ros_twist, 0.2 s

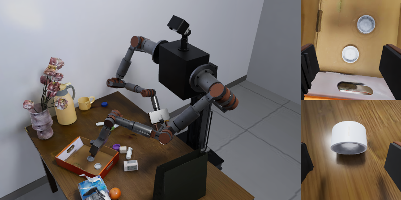R 227 19 54, 13 69 -71, 98 -19 0, 68. L 740 53 143, 25 -33 -91, -81 -59 -1, 57. Base. Head 0 50. Camera 1068 1200 1307, -44 -70 -56, -85 53 0

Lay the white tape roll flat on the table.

right_twist: {linear: {x: 0.008, y: 0.019, z: -0.025}, angular: {x: 0.00, y: 0.00, z: 0.00}}
right_gripper: {position: 0.068}
left_twist: {linear: {x: 0.000, y: 0.000, z: 0.000}, angular: {x: 0.00, y: 0.00, z: 0.00}}
left_gripper: {position: 0.056}
cmd_vel: {linear: {x: 0.000, y: 0.000}, angular: {z: 0.00}}
head: {pan: 0.00, tilt: 0.00}
